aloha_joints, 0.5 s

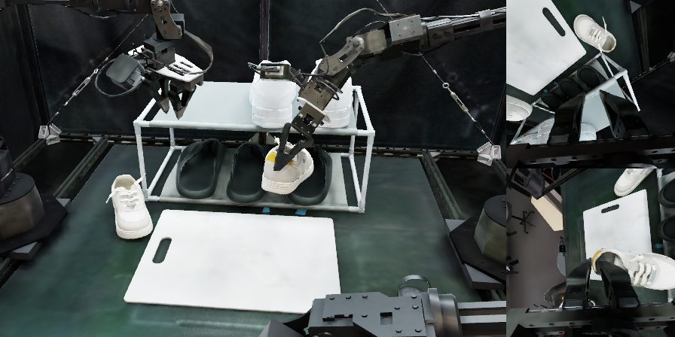R joints -7 -10 24 34 46 -17, -37 -50 206, -34 54 -77, 91 -1 -41, 10. L joints 10 -5 6 13 90 133, 111 161 232, 21 6 -98, 51 85 16, 28. Camera -745 -72 582, 88 8 -48, 9 -100 1
[0.181, -0.090, 0.110, 0.225, 1.568, 2.315, 0.47, -0.119, -0.182, 0.421, 0.587, 0.797, -0.301, 0.16]

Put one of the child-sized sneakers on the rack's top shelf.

[0.106, -0.160, 0.327, 0.289, 1.492, 2.400, 0.49, -0.123, -0.018, 0.126, 0.589, 0.942, -0.372, 0.00]
